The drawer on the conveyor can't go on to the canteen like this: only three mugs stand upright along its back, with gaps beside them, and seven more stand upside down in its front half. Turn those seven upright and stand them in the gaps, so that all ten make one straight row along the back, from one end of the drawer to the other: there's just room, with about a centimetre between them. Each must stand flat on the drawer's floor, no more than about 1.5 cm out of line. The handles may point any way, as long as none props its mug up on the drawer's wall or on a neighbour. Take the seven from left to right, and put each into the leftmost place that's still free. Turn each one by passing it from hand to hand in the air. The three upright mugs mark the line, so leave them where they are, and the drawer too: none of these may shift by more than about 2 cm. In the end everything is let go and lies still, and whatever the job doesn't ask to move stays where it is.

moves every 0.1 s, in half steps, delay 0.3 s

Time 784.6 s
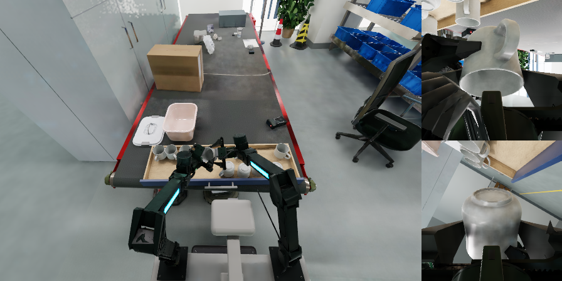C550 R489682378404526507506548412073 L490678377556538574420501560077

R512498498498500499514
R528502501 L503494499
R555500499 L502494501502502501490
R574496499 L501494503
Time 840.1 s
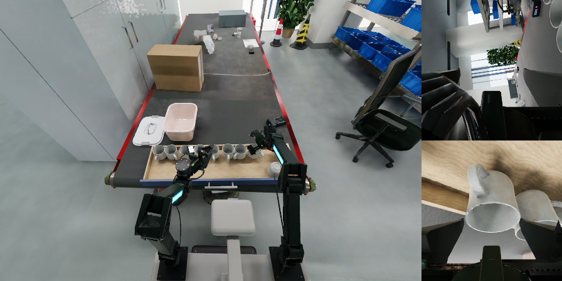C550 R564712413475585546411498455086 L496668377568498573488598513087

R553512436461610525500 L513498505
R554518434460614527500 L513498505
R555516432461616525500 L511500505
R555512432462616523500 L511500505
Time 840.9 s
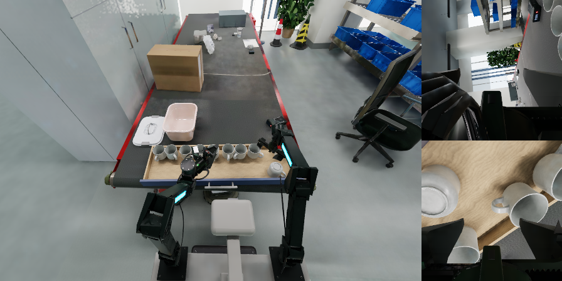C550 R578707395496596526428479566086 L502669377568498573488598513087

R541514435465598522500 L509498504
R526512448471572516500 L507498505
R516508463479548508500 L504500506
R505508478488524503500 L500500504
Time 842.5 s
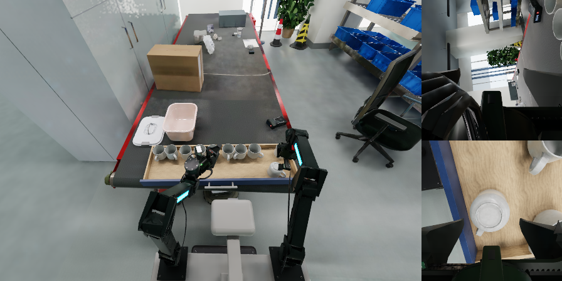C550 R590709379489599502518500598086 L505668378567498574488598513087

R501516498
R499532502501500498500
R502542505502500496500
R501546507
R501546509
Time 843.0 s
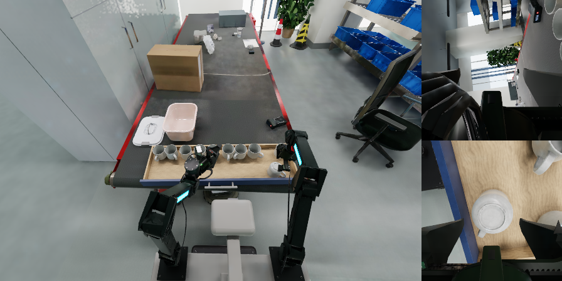C550 R590712378489599500519502598086 L505669378567498574488598513087

R499542508
R499536506
R499524506
R498514506
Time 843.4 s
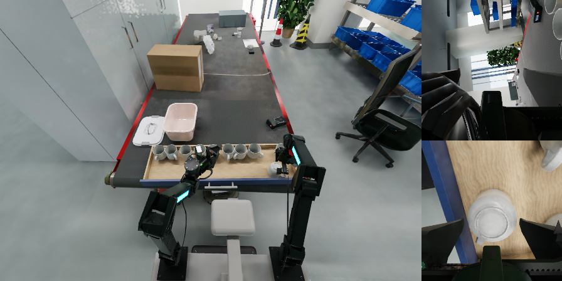C550 R591720378490600500519502598086 L505668378567498574488598513087

R498508504
R498506504
R498504504501500498460
R498504504501500498460
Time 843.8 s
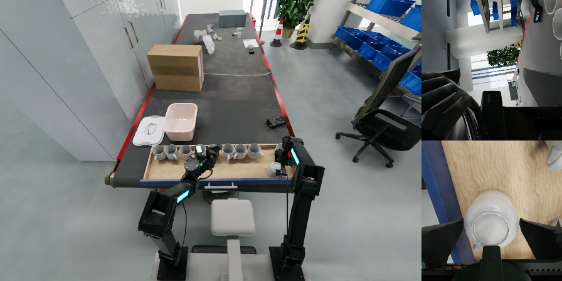C550 R591724379490600501519501598086 L505668378567498574488598513087

R498504504500498500460
R498504504502498501460
R498504504502498501460
hold
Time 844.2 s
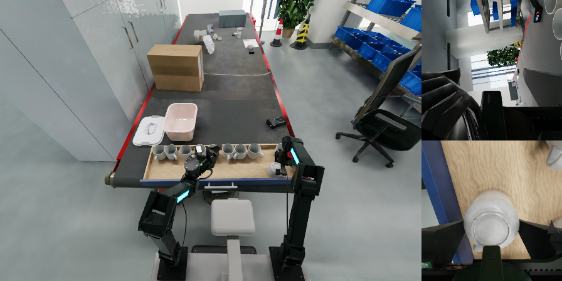C550 R591724379491600501519501598075 L505668378567498574488598513087

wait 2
R497488501
R497476501
R493436501504496500490 L502500501
R488400502508494501490
R465372500525478502490 L502502501
R443362502542464503490 L502502501498500499500
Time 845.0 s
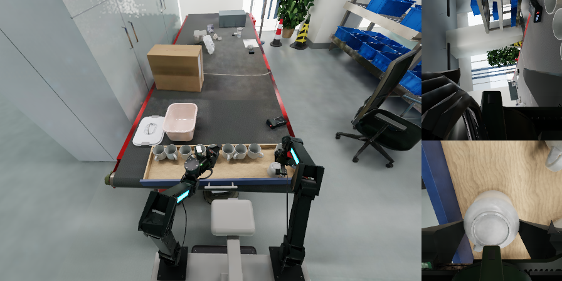C550 R590722379491600501518501598075 L505668378567498574488598513087

R416384508558450503490 L504502500
R405404518570440504490 L504502500
R403426524576436500490 L504502502496502498500
R406434527580436495490 L502502501
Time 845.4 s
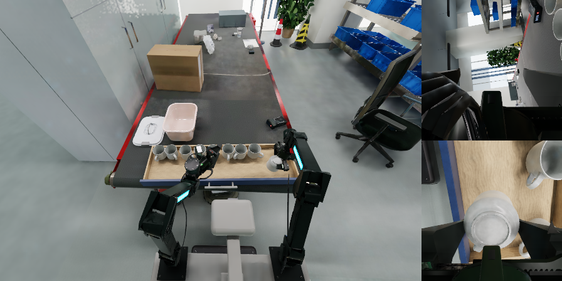C550 R583702378490598516503485599075 L505669378567498574488598513087

R405434529586436493490 L504504500
R402428532588434492490 L504506500
R402422532592436487490 L504506502
R399418529595438486490 L504502500494502498500
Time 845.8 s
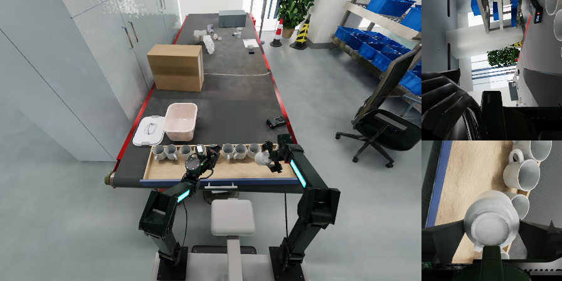C550 R563693379475582551463443574075 L506668378568498574488598513087

R400414527598440485490 L504502500
R401410523600442484490 L504504500
R400406521605446484490 L504502500
R398408515607448484490 L504504500
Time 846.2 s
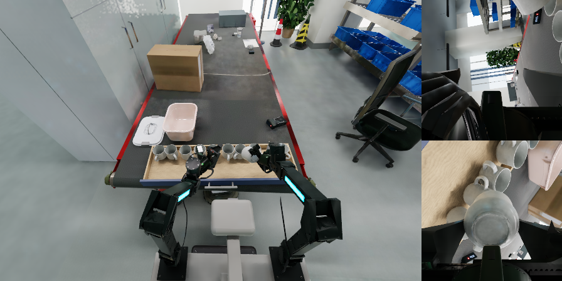C550 R545688382456554572439423521075 L506669378568499574489599512087

R407412510602454485490 L504504500
R415414505597460487490 L504504500494502498500
R441424501576474491490
R461434499556482496490 L501504498
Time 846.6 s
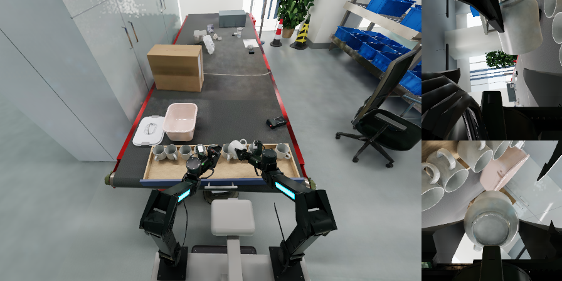C550 R527681385436519574435435460075 L507669378568499573489599511087

R483442499535492500490 L501504498
R494454498523496501490
R499462497515496500490
R500462500514498502490
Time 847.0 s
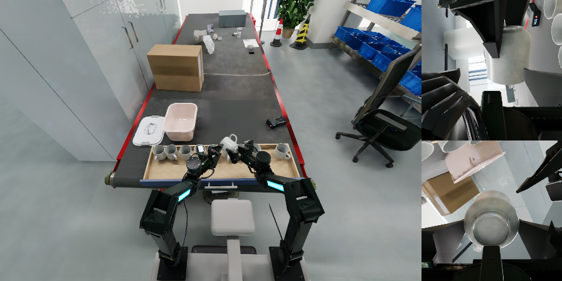C550 R519676386428502569438453437075 L507669379568500573489599510087

R499464497513498501490
R500464500513498501490
R500470500512498503490
R501480498508498501490
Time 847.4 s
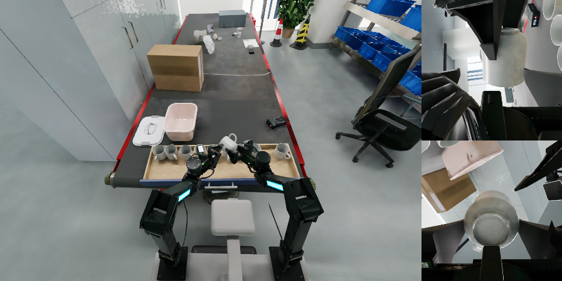C550 R518675385427500569439455435075 L507670379568500573490599509087

R501492498
hold
hold
hold
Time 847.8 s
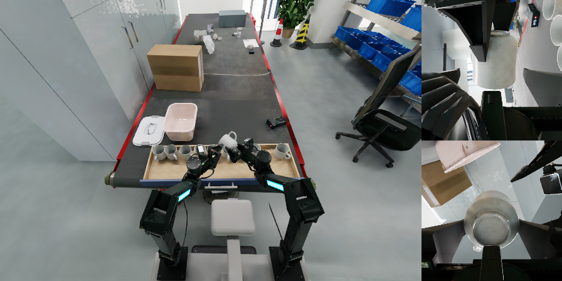C550 R518671385426495567440458432075 L507670379568500573490599509087

L506502507
L510500513501498498500
L521500528
L527498540501496498500
L528496542
L527500538
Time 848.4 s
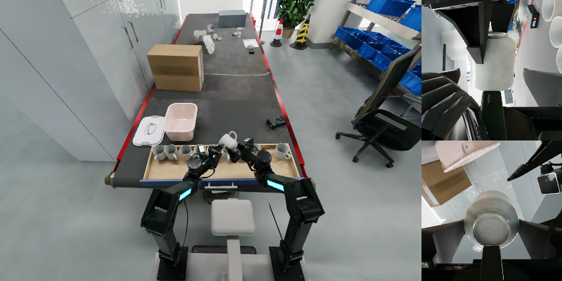C550 R518671385426495567440459432075 L509670380569500573490599509087

L523500532
L519500528
L512500518
L508502512
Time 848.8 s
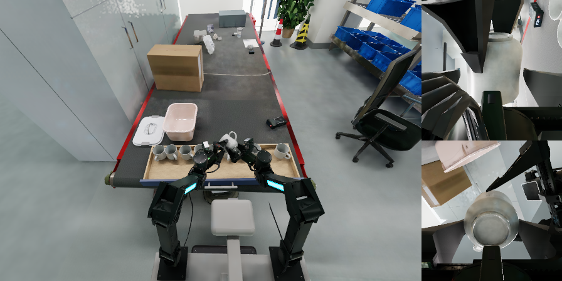C550 R518671385426496567440459432075 L514670387568500573491599509087

L505502509
L501502507
L500500504501498498460
L500500504501498498460
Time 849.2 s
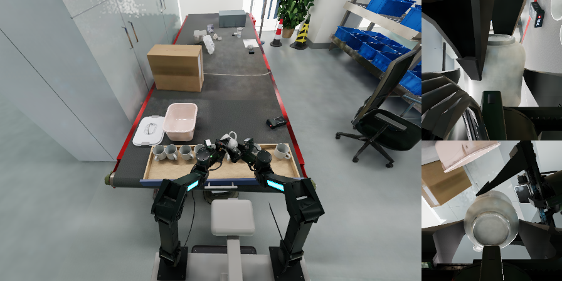C550 R518671385426496567440459432075 L517670389568500574490599509087

L500498504501500498460
L500498504500500500460
L501498503502500501460
hold
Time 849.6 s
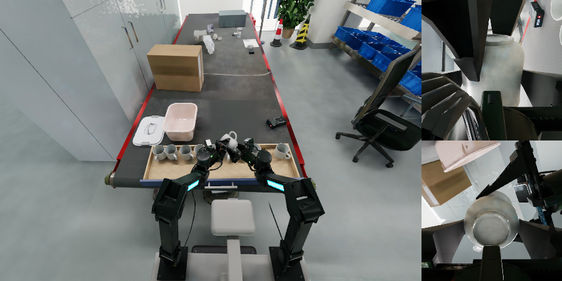C550 R518671385426496567440459431075 L517670390568500574491599509074

hold
R500500500500500500514
R500500500500500500514
R508500491500500500512 L500502496510500507490
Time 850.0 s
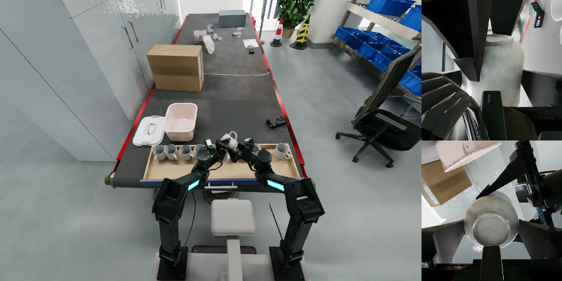C550 R519671386426496568440459432075 L517670390568500574491599509074

R518512484 L499496491521502511490
R536520461497498492500 L500504478547506528490
R549520445497498486500 L503514468566508543490
R545522434503496468500 L505520458586510558490
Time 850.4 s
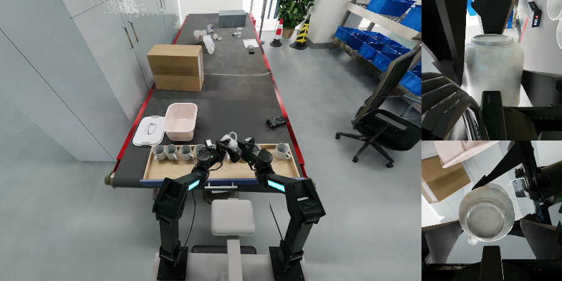C550 R519669385427494568440460431088 L517672390568500574488599510074

R533532432502492453500 L504516456596512565490
R512544436502490440500 L503512451604514568490
R500550444502490434500 L501514451604514568490
R496552448502490429500 L504520450604514568490
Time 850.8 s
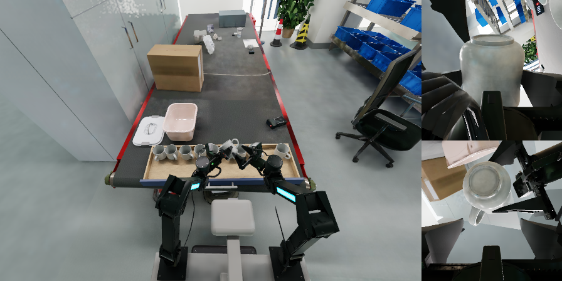C550 R528669375426500567436470429088 L518677385573493568464580547074

R499548452504490428500 L504522450604514568490
R500544454505492432500 L502524453595512564490
R502544455502492438500 L503522458588510559490
R503534467500496454500 L503516468565508543490
